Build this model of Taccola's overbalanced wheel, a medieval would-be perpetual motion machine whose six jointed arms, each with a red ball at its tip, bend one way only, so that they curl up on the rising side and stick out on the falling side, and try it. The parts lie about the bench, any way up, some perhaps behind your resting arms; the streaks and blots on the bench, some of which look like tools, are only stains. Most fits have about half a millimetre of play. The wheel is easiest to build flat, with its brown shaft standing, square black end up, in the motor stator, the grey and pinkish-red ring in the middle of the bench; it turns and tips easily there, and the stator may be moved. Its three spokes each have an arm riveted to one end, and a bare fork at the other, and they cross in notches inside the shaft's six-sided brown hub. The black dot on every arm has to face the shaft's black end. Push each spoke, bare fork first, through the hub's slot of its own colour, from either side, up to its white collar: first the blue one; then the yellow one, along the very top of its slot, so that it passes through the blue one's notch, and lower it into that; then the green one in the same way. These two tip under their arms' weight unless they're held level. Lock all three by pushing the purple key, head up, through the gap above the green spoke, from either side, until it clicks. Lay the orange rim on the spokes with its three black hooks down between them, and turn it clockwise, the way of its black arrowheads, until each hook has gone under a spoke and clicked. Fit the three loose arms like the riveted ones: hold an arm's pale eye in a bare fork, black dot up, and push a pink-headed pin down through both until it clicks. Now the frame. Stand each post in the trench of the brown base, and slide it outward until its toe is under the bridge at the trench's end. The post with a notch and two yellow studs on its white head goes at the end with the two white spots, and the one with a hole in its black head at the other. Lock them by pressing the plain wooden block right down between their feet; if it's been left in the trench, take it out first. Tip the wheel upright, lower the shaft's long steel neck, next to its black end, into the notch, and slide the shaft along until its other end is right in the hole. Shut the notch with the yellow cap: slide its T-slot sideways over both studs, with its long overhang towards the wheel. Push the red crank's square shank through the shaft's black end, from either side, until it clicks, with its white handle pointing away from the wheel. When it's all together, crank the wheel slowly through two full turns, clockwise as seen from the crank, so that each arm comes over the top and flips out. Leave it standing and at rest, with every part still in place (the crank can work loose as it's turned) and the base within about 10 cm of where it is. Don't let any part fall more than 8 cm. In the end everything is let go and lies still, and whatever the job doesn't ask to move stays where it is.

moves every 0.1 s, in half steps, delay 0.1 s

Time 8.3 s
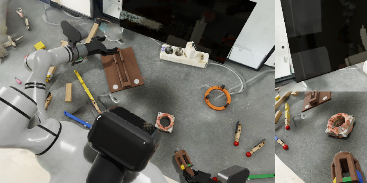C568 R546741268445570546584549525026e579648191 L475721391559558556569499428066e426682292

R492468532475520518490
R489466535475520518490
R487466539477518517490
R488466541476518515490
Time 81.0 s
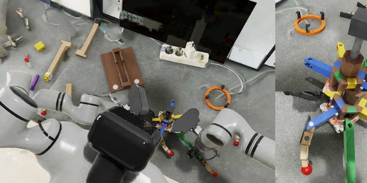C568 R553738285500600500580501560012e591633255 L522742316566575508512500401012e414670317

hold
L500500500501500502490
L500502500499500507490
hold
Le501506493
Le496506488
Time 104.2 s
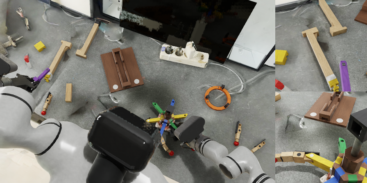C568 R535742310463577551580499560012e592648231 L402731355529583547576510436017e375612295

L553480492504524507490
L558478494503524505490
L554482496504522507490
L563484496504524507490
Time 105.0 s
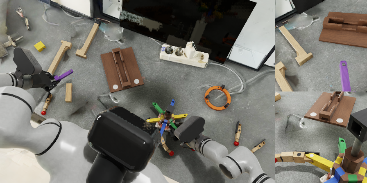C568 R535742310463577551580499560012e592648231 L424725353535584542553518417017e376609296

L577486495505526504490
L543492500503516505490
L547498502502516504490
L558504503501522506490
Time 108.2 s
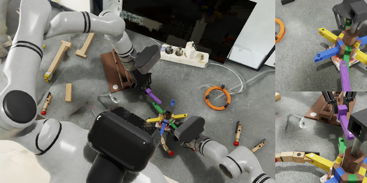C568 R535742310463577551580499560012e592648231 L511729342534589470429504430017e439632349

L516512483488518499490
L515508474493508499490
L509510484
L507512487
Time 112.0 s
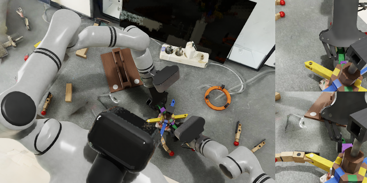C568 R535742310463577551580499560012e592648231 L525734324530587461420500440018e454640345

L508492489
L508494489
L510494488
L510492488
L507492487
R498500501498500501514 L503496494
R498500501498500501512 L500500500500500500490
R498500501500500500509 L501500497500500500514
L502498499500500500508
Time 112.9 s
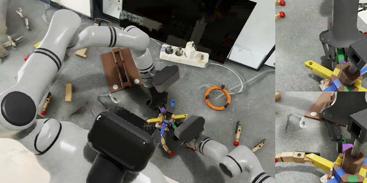C568 R535742310462578551580499560022e592648232 L525734324530587461420500440018e454640345

L500498500500500500505
hold
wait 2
R510476485
R522452470
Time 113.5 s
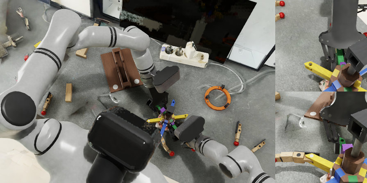C568 R535742310462578551580499560022e593647231 L525734324530587461420500440025e454639345

R525466475
R550458487507514501508 L490474512
R570436492516526505508 L481446524
R584458496515526503505 L485446526497490499506
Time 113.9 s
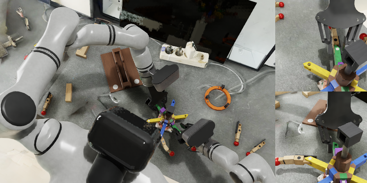C568 R541731307464574556583498556027e596640224 L524731324530587460420500440025e452638346

R580492500511520503500 L490460519496480497506
R578498510509516504500 L489468513494476497500
R556496511507510501500 L493478513496484497500
R553498519509510500500 L493474508496484497500
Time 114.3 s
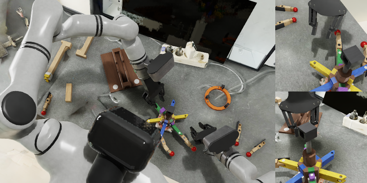C568 R556729307470569566590497543030e597634217 L522723327535585461428499431030e444632349

R560512518509512504500 L492464502494480497500
R574518519511512503500 L489458508494476497500
R547504520510506502500 L491472509496484497500
R540512519508506502500 L492468506496484497500e462494497
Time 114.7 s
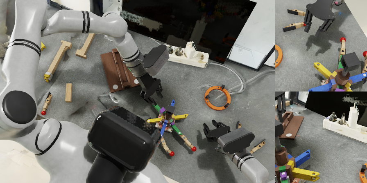C568 R569731310475564572593497535030e598633221 L520716328542583463438497422030e436628349

R550524521511510503500e489544497 L489458501492480498500e453490498
R560532520511512503500e482558492 L485456501492478498500
R534524509508508502500 L488470504495484498500
R525536509509510504500 L491466505495484496500
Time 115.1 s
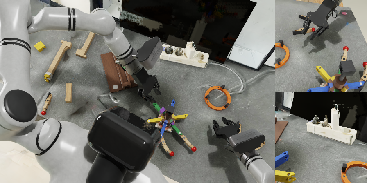C568 R580735314479559578596497528030e595641222 L518708327548580465449493414030e427625349

R528548514515514508500 L489456501491478496500
R532562510514516509500 L488452499491478496500
R508538507508508507500 L493472504495486498500
R492510506e480530488 L492468502494484497500
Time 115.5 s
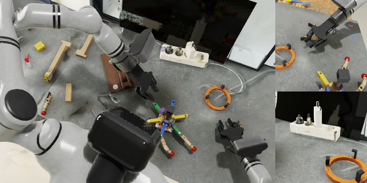C568 R587745316485551585598499518030e590653224 L516700327555577467460489409030e420620347

R495498503e489516479 L490458498488478495500
R502506492 L488460499489480497500e457490482
R500506496 L492480502495488498500e474500489
L493486499495488498500
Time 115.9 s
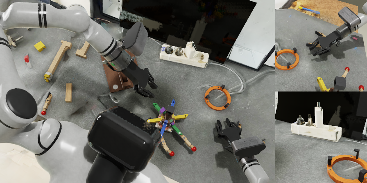C568 R586745316484550585598500518030e587657222 L515692326561573469472483406030e413617345

L493482499492484498500
L496480500493486495500
L496484502494488497500
Re495506491 L496486502495490498500
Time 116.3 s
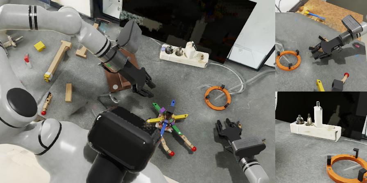C568 R586746316484550585598500518030e587657222 L514689325565570471480479404030e409616343

Re494506489 L498490501496494497500
R500504496 L498490501491488496500
R500504496 L497488499486480494500
L496488500485478497500
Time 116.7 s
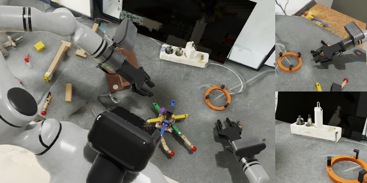C568 R586745316484550585598500518030e586658221 L514686325569567472487473404030e406615341

L496494502493488499500
L500498504
hold
hold
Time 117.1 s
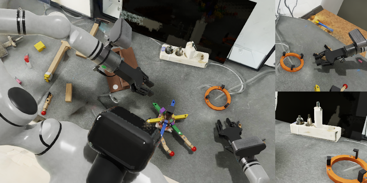C568 R586745316484550585598500518030e586658222 L513685325571565474494469405030e403615339

hold
R487504527
R475508554
R472504554
R475506552
R477512558
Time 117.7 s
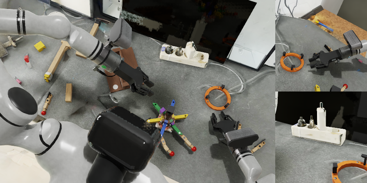C568 R582747325484550585598500518030e585660226 L513685325571565474494469405030e403615339

R474506553
R476506545
R483508541
R483506541
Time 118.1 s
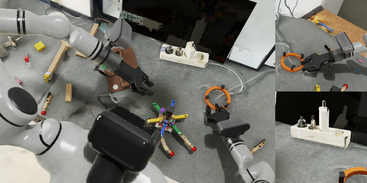C568 R578749334485550585598499518030e582663233 L513685325571565474494469405030e403615339

R486504533
R491506525
R494508519
R495508516
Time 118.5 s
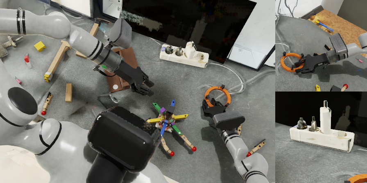C568 R576750340485550585598499518030e579665239 L513685325571565474494469405030e403615339

R494506514
R494506514
R493504513
R492502511
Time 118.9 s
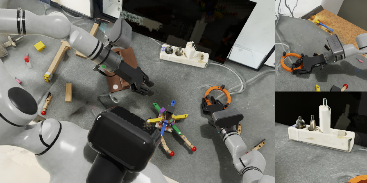C568 R575752342485550585598500518030e576666243 L513685325571565474494469405030e403615339

R494504510
R498504505500500500470
R497500504500500500470
R498498501500500500482
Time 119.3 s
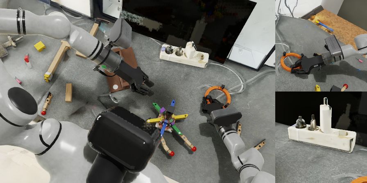C568 R575753344485550585598500518016e574667245 L513685325571565474494469405030e403615339

R498498501500500500488
R503498501500500500488
R503500501500500500488
hold
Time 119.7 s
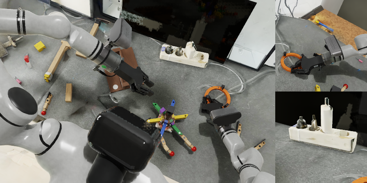C568 R574752344485551585598500518013e574667244 L513685325571565474494469405030e403615339

hold
hold
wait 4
R500474500503502501490
R500450500 L498500501
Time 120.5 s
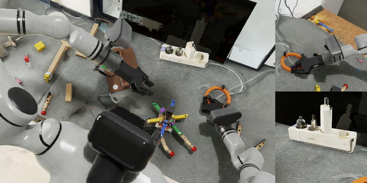C568 R574752344484550585598500518013e575666244 L513685325571565474494469405030e403615339

R501436497512508514490
R500436496519514522490
R479438495519512524490
R470434500519510522490
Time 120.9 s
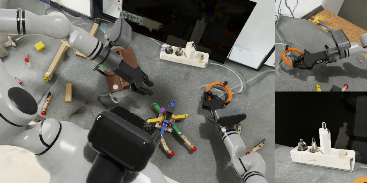C568 R571739345484540590599509513013e580665235 L513685325572565475494469405030e403615339

R475442500515510519490
R472446499514508518490
R469444496514506518490
R463440499515506519490
